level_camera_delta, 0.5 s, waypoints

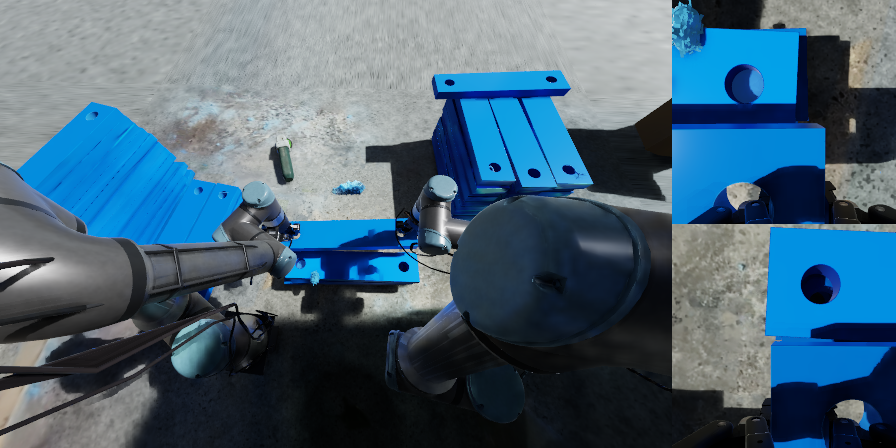R 242 802 309, 0 100 0, -100 0 0, 39. L -231 802 307, 0 100 0, -100 0 0, 39. Camera 968, -4 91 40, 100 5 0

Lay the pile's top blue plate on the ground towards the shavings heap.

R500504539500500500461 L500505539500500500461
